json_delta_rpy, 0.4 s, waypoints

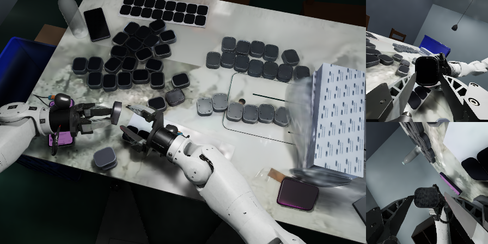R 421 179 106, 39 92 -1, -57 23 -79, 76. L 419 217 116, 29 -95 -8, -81 -29 51, 49. Camera 111 -39 835, 41 7 -91, 16 -99 0

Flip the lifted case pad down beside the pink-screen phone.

{"right": {"position": {"x": 5.7, "y": 6.0, "z": 6.2}, "rotation": {"roll": 1.1, "pitch": 1.4, "yaw": -1.0}}, "left": {"position": {"x": -9.7, "y": -1.7, "z": 10.3}, "rotation": {"roll": -0.1, "pitch": -0.1, "yaw": 0.1}, "grip": 0.46}}
